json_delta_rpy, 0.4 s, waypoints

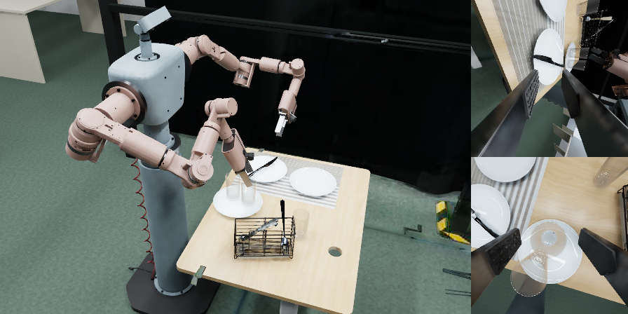R 390 0 141, 40 13 -91, 30 -95 0, 82. L 402 403 118, -6 -83 -55, -5 -55 83, 30. Camera 784 -1241 1123, -28 78 -56, 94 34 0

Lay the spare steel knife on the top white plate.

{"right": {"position": {"x": 0.7, "y": -0.4, "z": 20.9}, "rotation": {"roll": -0.2, "pitch": -0.1, "yaw": 0.5}}, "left": {"position": {"x": 0.2, "y": -0.1, "z": 0.2}, "grip": 0.37}}
